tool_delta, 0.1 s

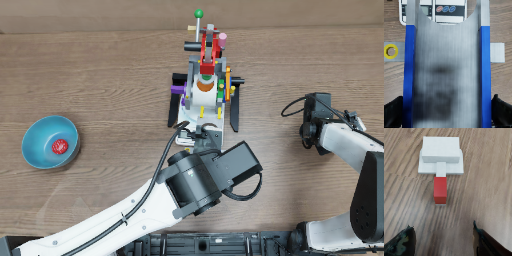R 420 735 243, 67 72 18, 28 -3 -96, 42. L 24 583 117, 8 93 35, 99 -5 -9, 67. Camera 792, -1 94 35, 100 1 0

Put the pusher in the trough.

R513498495501504503499 L515486514506509499459
